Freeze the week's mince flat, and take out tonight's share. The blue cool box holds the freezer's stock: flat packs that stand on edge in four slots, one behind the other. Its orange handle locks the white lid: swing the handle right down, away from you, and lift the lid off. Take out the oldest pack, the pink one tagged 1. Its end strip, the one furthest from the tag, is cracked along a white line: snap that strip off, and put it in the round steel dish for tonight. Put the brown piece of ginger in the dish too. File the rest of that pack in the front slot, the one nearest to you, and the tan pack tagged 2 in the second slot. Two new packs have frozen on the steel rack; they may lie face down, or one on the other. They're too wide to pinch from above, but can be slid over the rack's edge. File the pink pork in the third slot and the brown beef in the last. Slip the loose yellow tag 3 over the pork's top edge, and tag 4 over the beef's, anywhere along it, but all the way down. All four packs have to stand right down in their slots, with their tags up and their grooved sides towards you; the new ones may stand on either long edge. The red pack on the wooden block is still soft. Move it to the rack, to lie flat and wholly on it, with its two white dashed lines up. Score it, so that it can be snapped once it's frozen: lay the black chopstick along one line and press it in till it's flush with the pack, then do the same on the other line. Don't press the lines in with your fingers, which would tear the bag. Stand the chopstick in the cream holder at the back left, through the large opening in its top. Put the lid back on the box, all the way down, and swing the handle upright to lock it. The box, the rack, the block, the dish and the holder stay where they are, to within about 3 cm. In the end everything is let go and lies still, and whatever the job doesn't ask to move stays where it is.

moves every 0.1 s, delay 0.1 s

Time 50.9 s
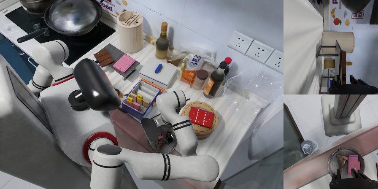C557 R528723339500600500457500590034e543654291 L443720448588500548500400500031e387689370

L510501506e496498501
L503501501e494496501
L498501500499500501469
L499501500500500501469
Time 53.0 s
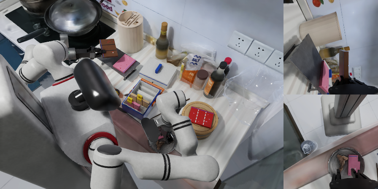C557 R528723339500600500457500590034e543654291 L457697446595525517528406479012e369672381

L529491489512524515490
L530492489512525513490
L530491489511526512490e507486570
L529492487512526512490e516486570
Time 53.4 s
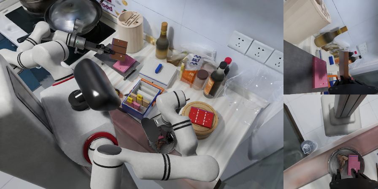C557 R528723339500600500457500590034e543654291 L469694441590543489534418454012e367664405

L530492486515527511490
L529495484516526512490
L528496484518525512490
L526497482520525512490
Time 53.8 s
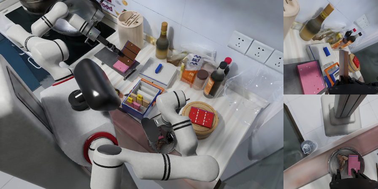C557 R528723339500600500457500590034e543654291 L480693434572562470525436427012e378654431

L525498482521524512490
L524499481522523512490e555469540
L523500481522522512490e563470533
L522500480522522511490
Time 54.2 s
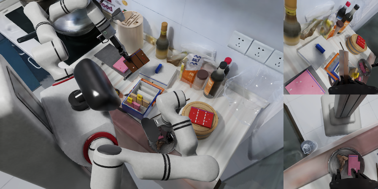C557 R528723339500600500457500590034e543654291 L489694426548583471508464407012e400641447

L522500481523522511490
L522500480521523512490
L522499480519524513490
L522501478516524515490
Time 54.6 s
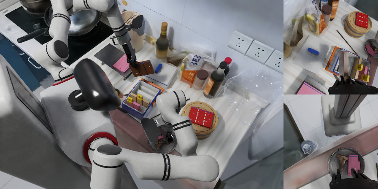C557 R528723339500600500457500590034e543654291 L497695419523596486481491402012e431631450

L521503477515524516490
L517511480512522515490
L514518483510519513490
L507523491506511509490
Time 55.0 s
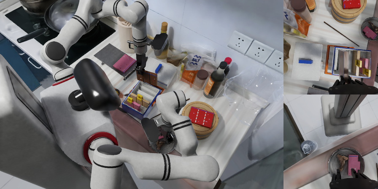C557 R528723339500600500457500590034e543654291 L503700412499600501453500412012e458628441

L502524495503506505490
L500515501501502502490
L500505500
hold
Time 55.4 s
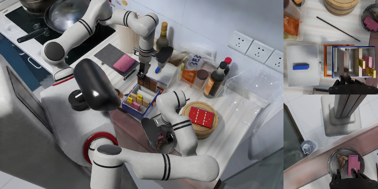C557 R528723339500600500457500590034e543654291 L503706411495600503448500415012e464632436

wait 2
L502508500
L502517500
L499524500
L499526500
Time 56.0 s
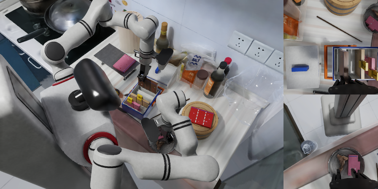C557 R528723339500600500457500590034e543654291 L504712411495600503448500414012e464634437

L499525500
L499524499
L500519499
L500515500
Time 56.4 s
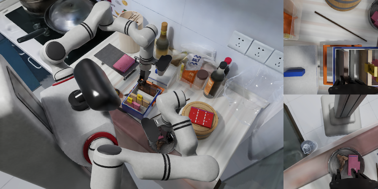C557 R528723339500600500457500590034e543654291 L504721411495600503448500414012e464640437

L500512500
L499512500
L500507500
L500503500
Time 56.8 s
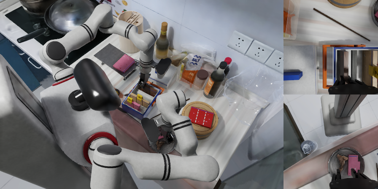C557 R528723339500600500457500590034e543654291 L504725411495600503448500414012e464642437

L500501500500500499514
L500501499500500499512
L500500500500500500509
hold
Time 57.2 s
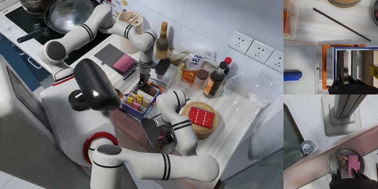C557 R528723339500600500457500590034e543654291 L504725411496600503448500414022e464642437

hold
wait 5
L500484500
L500467500
L498461506501493499500
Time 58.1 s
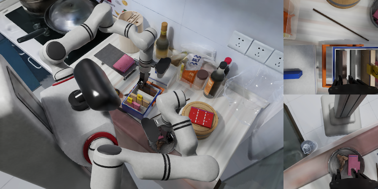C557 R528723339500600500457500590034e543654291 L504719410495600503448500415022e463639438

L493463512501485498500
L485475522502472497533
L480487529503462496533
L474494535503459496521
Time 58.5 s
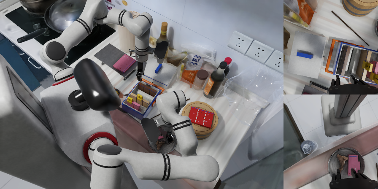C557 R528723339500600500457500590034e543654291 L498708418498600504486504401050e455633443

L475495534502458495505e461502521
L473497537501458495500e456504519
L470500541501458495500
L468503542501460495500
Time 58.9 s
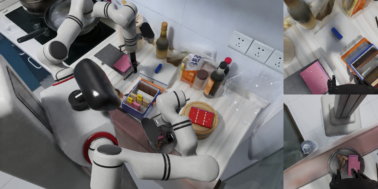C557 R528723339500600500457500590034e543654291 L488707432503600506547504412055e439632450

L468505541501463495500
L475504533500472496500
L482503525500480497500
L491502512500489498500e486504501
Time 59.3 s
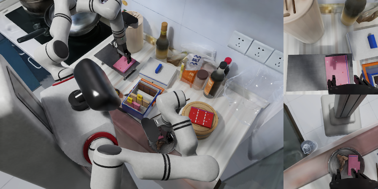C557 R528723339500600500457500590034e543654291 L478708445506599508580500440055e423631453

L496501504e497505501
hold
hold
hold
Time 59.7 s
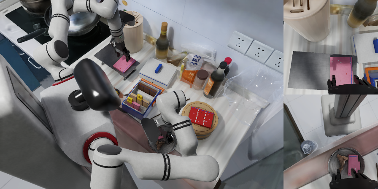C557 R528723339500600500457500590034e543654291 L477709446506599508581500442055e422633453

L508504513
L517507524
L524509530
L527511532
L520516524
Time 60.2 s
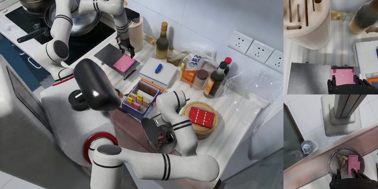C557 R528723339500600500457500590034e543654291 L485712459506599508581500442055e426636453

L513519514
L506520505
L502519500
L494512495500497501500
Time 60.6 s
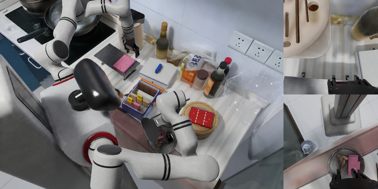C557 R528723339500600500457500590034e543654291 L488720462507599508581500442055e429640452

L488505492500494501500
L485501494500490500500
L482500497500486500500
L482500496500485500500e488505501
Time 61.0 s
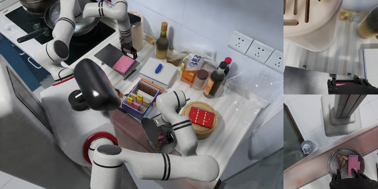C557 R528723339500600500457500590034e543654291 L483721460505599509589500455055e426641453

L483500495500485500500e489505500
L484501494500485501500
L484500493500485501500
L485500492500485500500
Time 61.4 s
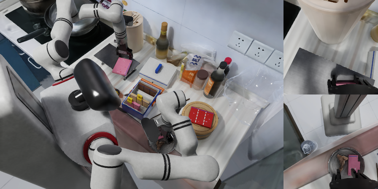C557 R528723339500600500457500590034e543654291 L477721457502599511597500477055e422641453

L484500492499485500500
L486500491499486500500
L487500491500486500500
L492500494500493500500
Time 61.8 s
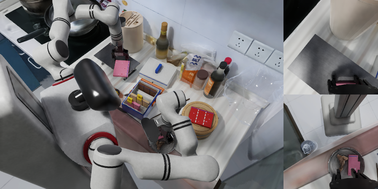C557 R528723339500600500457500590034e543654291 L471721454501599510600499500055e419641453

L497500498
hold
hold
L500488501499500499500
L499476502498501497500
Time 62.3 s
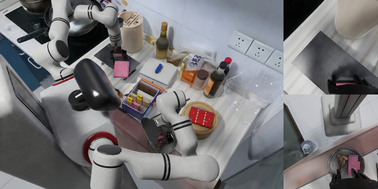C557 R528723339500600500457500590034e543654291 L470720453501600510600499500055e414640452

L497479498495502489500
L495488492492503483500
L490494489491502481500
L491496488491502480500
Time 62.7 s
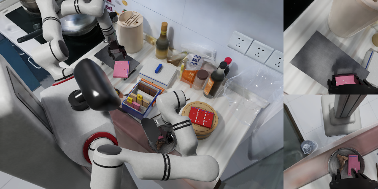C557 R528723339500600500457500590034e543654291 L470712450524597500597476495055e399639448

L490497488490502480475
L491497487490502479475
L491498487491500478484e457543455
L491499486492499477500e465547451
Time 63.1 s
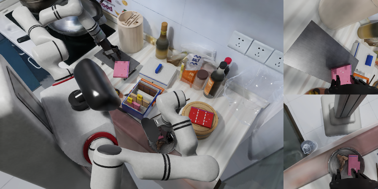C557 R528723339500600500457500590034e543654291 L468710445552585487585447493031e378649433

L491500485493498477500
L492501485494497477500
L492502485496495477500
L491503484497494476500
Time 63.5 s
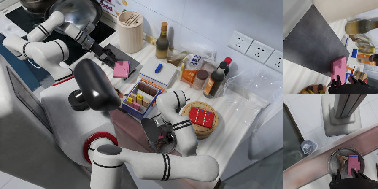C557 R528723339500600500457500590034e543654291 L464710439577562483562422496031e370667411

L490505485498493477500
L491506485498491477500
L491506485499491477500e522531448
L491507484500491477500
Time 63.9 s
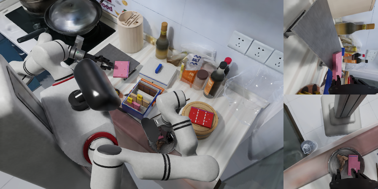C557 R528723339500600500457500590034e543654291 L460713433594533492533406500031e374680390

L495510487501491478500
L497513490500492479500
L502514494499494484500
L506514497499496488500
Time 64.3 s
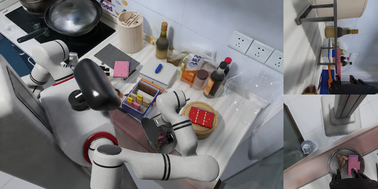C557 R528723339500600500457500590034e543654291 L458718429600508502508400499031e382688381

L505507499500499493500
L503500500e499500504
hold
hold
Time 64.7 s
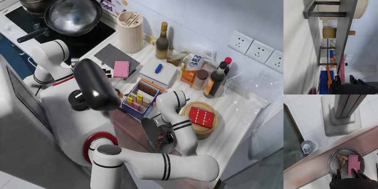C557 R528723339500600500457500590034e543654291 L460720429600499504499400500031e385691383

hold
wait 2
L509501501
L519501501
L523500500
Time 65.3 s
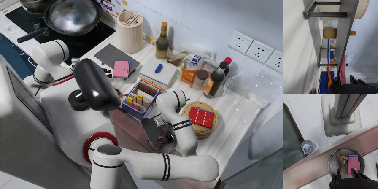C557 R528723339500600500457500590034e543654291 L463721429600500504500400500030e386691383

L521499501
L512499501
L504500500e496497500
L501500500500500500470e495497500
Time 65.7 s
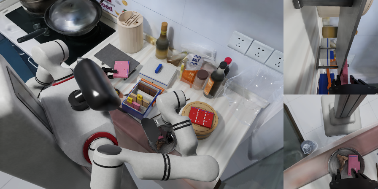C557 R528723339500600500457500590034e543654291 L468720429600499504499400500030e388692382

L499500501500499501470
L500500500500500500482
L500500499500500500489
L501499500500500500489
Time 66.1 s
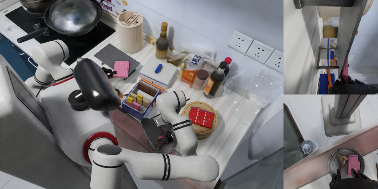C557 R528723339500600500457500590034e543654291 L468721429600500505500400500012e387692382

L500499500500500500489
hold
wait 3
L500489500
L500477500499500500490
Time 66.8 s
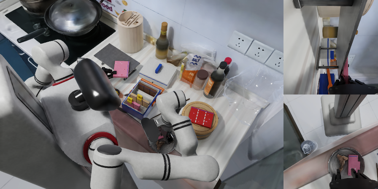C557 R528723339500600500457500590034e543654291 L468719429600500504500400500012e385690382

L502467501496503504490
L504462502493506507490
L510464499490510512490
L516469496486512516490
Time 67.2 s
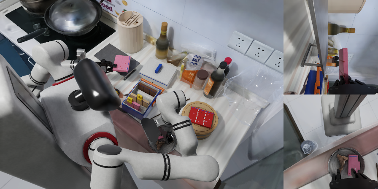C557 R528723339500600500457500590034e543654291 L471703429599509495510401513012e379684385

L520478492486513519490
L522485490486513520490
L523490489486513520490
L524491490487512520490
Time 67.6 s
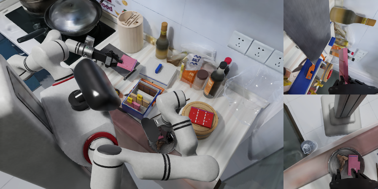C557 R528723339500600500457500590034e543654291 L480696425591532472540415533012e372672407

L525492489488509523490
L525491488490507524490
L524492487493505525490
L525493487494502527490e550454556
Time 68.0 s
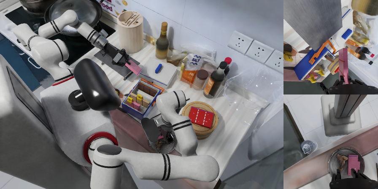C557 R528723339500600500457500590034e543654291 L489693419571554456570443544012e382655434

L524495485498499527490e557452546
L523495484501497526490
L522496483504494525490
L522496483506492524490
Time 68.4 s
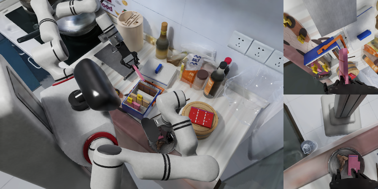C557 R528723339500600500457500590034e543654291 L497693412547577457583479552012e406636449

L520497482508491523490
L520497482510490521490
L519497480512489519490
L518499479514488519490
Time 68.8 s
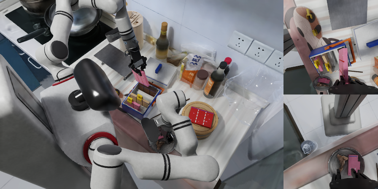C557 R528723339500600500457500590034e543654291 L504694405523594474574501567012e437623447

L517501478515487518490e580488459
L516502478516487517490e574493448
L512511481514489515490
L510519484512490512490
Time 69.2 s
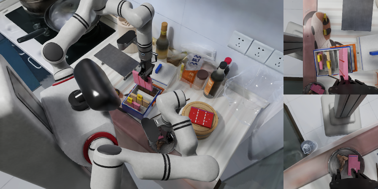C557 R528723339500600500457500590034e543654291 L510696398501600496557503582012e464619432

L505523492508493508490
L502523496505497504490
L501514501
L502504500
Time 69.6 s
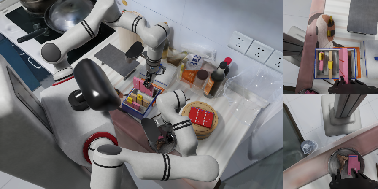C557 R528723339500600500457500590034e543654291 L510704396492600504552500586012e474622422

L502500501
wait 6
L500508500
L499516500
L498523500
